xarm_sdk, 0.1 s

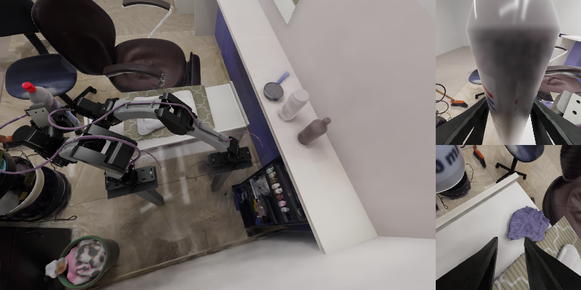R 291 306 83, 53 34 -78, 76 -60 26, 37. L 264 431 208, 98 10 -16, 10 -99 1, 53. Camera -255 7 888, 35 -20 -91, -25 -96 12
right.set_servo_cartesian([291.0, 305.8, 82.6, 161.7, -35.2, 62.7])
right.set_gripper_position(347)
left.set_servo_cartesian([263.9, 430.6, 208.4, 175.0, -80.9, 10.8])
left.set_gripper_position(499)

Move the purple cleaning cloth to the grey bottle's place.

right.set_servo_cartesian([302.9, 312.3, 56.5, 161.7, -35.0, 63.3])
right.set_gripper_position(359)
left.set_gripper_position(121)
